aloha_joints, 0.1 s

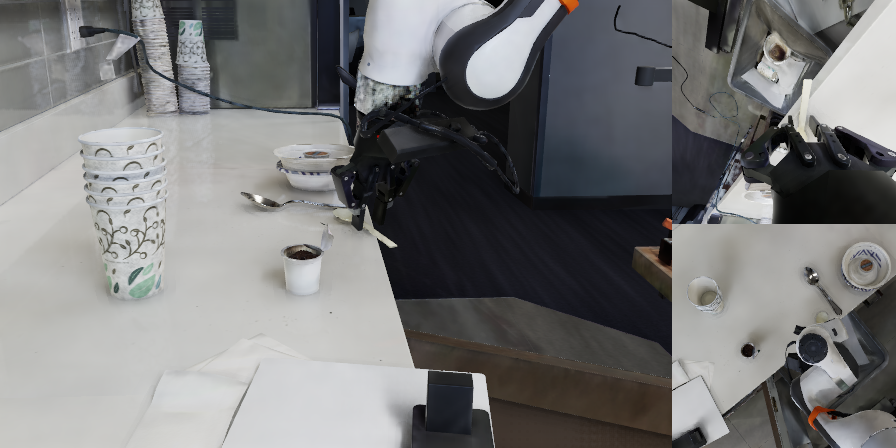R joints 24 25 -28 -119 -2 149 59, 615 -71 18, 11 -23 -97, 85 52 -3, 35. Camera 688 850 324, -3 -95 -32, -100 3 0
[0.424, 0.439, -0.493, -2.085, -0.040, 2.603, 1.026, 0.39]

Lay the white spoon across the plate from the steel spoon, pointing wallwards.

[0.422, 0.449, -0.492, -2.087, -0.024, 2.635, 1.046, 0.38]
